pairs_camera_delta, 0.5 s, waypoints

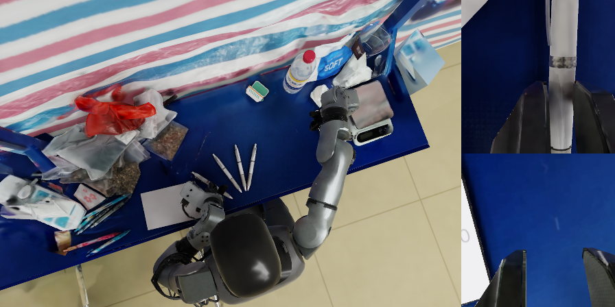R 250 -76 1097, -23 32 92, -96 6 -26, 24. L -60 99 1144, -8 -41 91, 50 -80 -32, 11. Camera 1182, 0 -11 -99

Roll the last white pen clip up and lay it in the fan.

R: position x=+0 y=+0 z=+0 grip=+1 | L: position x=+4 y=+3 z=+1 rotation rx=-0.1 ry=+0.9 rz=-0.9 grip=-4
